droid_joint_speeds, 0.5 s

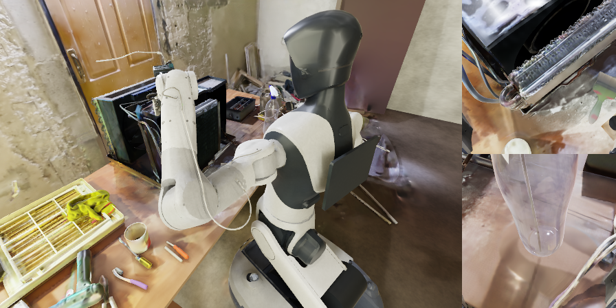R joints -102 -49 131 -113 -4 -46 70, 400 -348 163, 69 66 -31, 69 -72 0, 126. L joints 21 17 -63 -123 -29 9 -67, 357 338 419, 77 -23 -59, -29 -96 0, 126. Camera -408 651 809, 63 -48 -61, -60 -80 0

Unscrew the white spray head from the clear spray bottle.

[0.20, -0.06, -0.39, 0.29, -0.29, -0.35, -0.39, 0.00, 0.00, 0.00, 0.00, 0.00, 0.00, 0.00, 0.00, 0.00]
